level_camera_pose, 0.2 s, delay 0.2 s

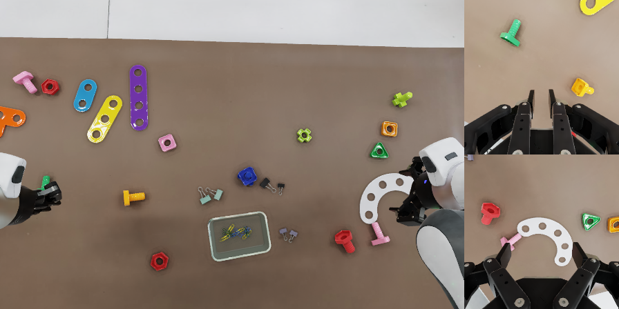R 408 699 21, -3 100 -1, 35 2 94, 87. L -390 697 -7, 0 100 0, 85 0 52, 22. Camera 883, 3 99 15, 100 -3 0
R602675255497600499535502594087 L403674248500600500585500552022

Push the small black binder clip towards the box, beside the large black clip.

R603674254500600500535500594088
